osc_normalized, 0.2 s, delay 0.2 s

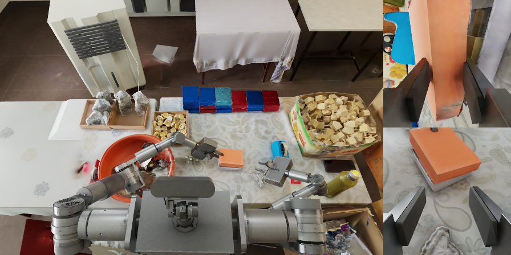R 367 -372 110, 46 69 -56, 84 -55 0, 37. L 455 -165 57, -13 -85 -52, -12 53 -84, 24. Camera -130 -37 1306, 53 3 -85, 1 -100 -2

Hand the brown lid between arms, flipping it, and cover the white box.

[0.000, 0.000, 0.000, 0.000, 0.000, 0.000, 0.09, -0.035, 0.031, -0.004, -0.011, -0.016, -0.002, 1.00]
